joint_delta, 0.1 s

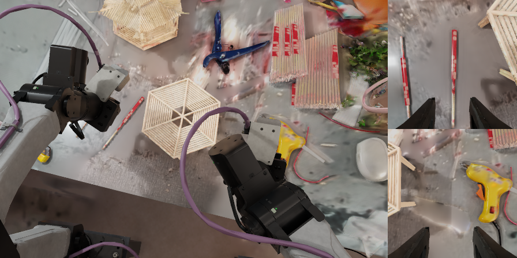R joints 43 62 45 -44 27 37, 237 -112 172, 61 -5 -79, -3 -100 4, 36. L joints 2 81 51 -38 11 24, 309 211 118, 36 -17 -92, -41 -91 1, 28. Camera 57 -20 835, 31 5 -95, 15 -99 0

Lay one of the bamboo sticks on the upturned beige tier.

R432474537511467407501 L500500500500500500499
